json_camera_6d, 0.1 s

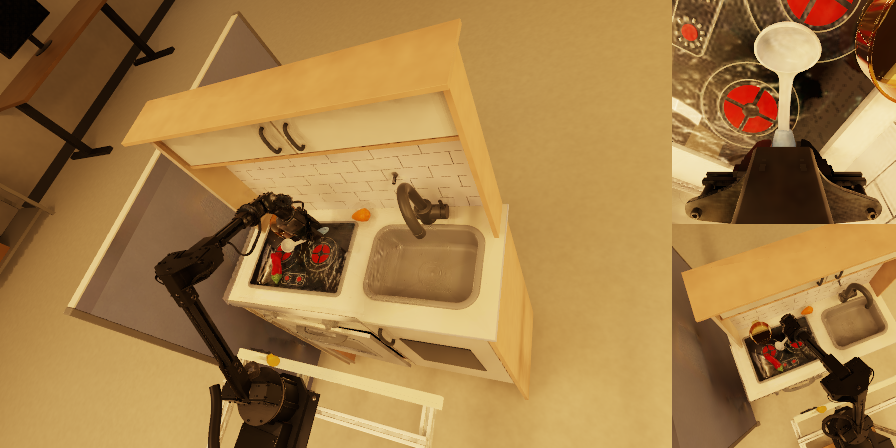R -48 18 957, 60 42 68, -20 -75 63, 19. Camera 744, -46 -49 -74
{"arm": {"position": [-0.048, 0.018, 0.957], "rotation": [-0.777, 0.512, 0.366, -0.197, -0.750, 0.631], "gripper": 0.019}}

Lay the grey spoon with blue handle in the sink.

{"arm": {"position": [-0.051, 0.016, 0.954], "rotation": [-0.777, 0.512, 0.365, -0.203, -0.754, 0.625], "gripper": 0.006}}
